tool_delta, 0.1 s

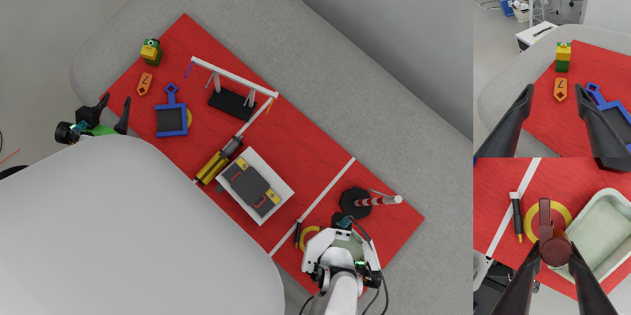R 172 728 -63, 6 96 27, 99 -1 -17, 24. L -234 681 220, 21 26 94, 98 0 -22, 40. Camera 795, 0 99 15, 100 0 0

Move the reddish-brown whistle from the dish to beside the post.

R528486517505498483476 L500500500500500500501
